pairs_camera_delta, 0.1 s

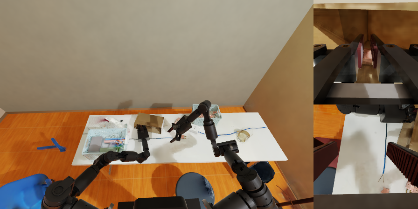R 100 248 1093, -51 62 59, -14 -74 66, 80. L -158 176 1395, -23 -59 78, 97 -17 15, 12. Camera 1198, 0 -67 -75

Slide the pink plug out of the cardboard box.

R: rotation rx=+0.0 ry=-0.1 rz=+0.0 grip=+2 | L: position x=-2 y=-9 z=+8 rotation rx=-0.1 ry=-0.1 rz=+0.3 grip=+2
